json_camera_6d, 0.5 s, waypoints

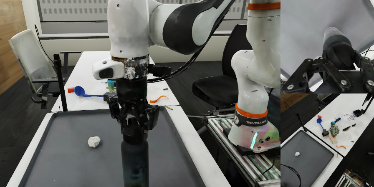R -16 107 588, 3 91 40, 84 19 -50, 60. Camera 593, 0 -92 -40
{"arm": {"position": [-0.016, 0.107, 0.588], "rotation": [0.536, -0.357, 0.765, 0.844, 0.191, -0.502], "gripper": 0.060}}

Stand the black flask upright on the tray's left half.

{"arm": {"position": [0.012, 0.132, 0.545], "rotation": [0.390, -0.377, 0.840, 0.921, 0.157, -0.357], "gripper": 0.020}}
